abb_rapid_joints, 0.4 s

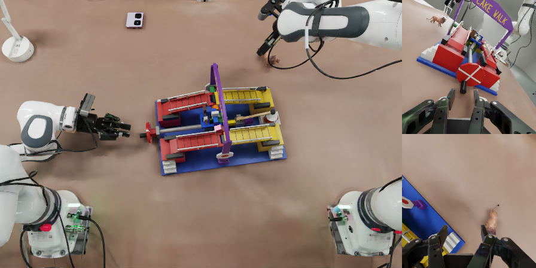R joints 16 17 9 -116 18 145 -39, 576 -215 169, 9 30 -95, 78 -61 -11, 66. L joints 96 81 -51 -161 39 155 62, 282 302 61, -8 -93 -35, -85 -12 52, 38. Camera -94 15 1027, 35 1 -94, 1 -100 -1
T_ROB_R: MoveAbsJ [16.1,17.2,9.0,-115.9,17.6,144.5,-39.0], vmax, fine, tool0;
T_ROB_R: g_MoveTo 65.6;
T_ROB_L: MoveAbsJ [96.3,80.9,-50.8,-160.9,39.2,154.8,61.9], vmax, fine, tool0;
T_ROB_L: g_MoveTo 37.7;

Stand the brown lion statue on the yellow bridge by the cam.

T_ROB_R: MoveAbsJ [22.4,25.4,0.1,-102.2,3.6,131.0,-16.5], vmax, fine, tool0;
T_ROB_R: g_MoveTo 68.1;
T_ROB_L: g_MoveTo 37.6;
